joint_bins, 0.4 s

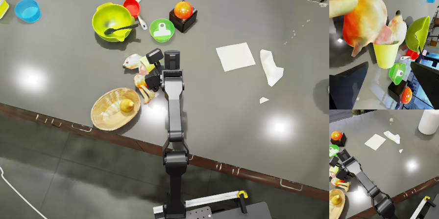R joints -11 129 118 -36 -22 -113, 595 -50 100, 69 25 -67, 63 24 74, 80. Camera 144 11 1011, 27 -6 -96, -22 -98 0

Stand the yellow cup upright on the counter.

128 130 130 127 128 129 234
